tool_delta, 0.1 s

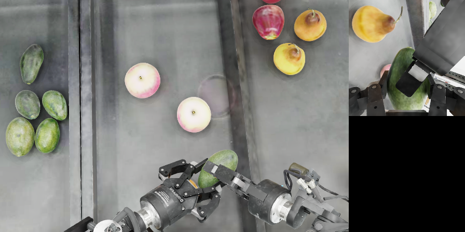R 85 1115 210, -69 51 51, -50 -85 16, 57. L 82 1110 206, 77 32 55, -63 29 72, 53. Camera 1274, 0 96 28, 100 0 0

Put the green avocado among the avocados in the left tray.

R500500500500500500466 L500500500500500500460
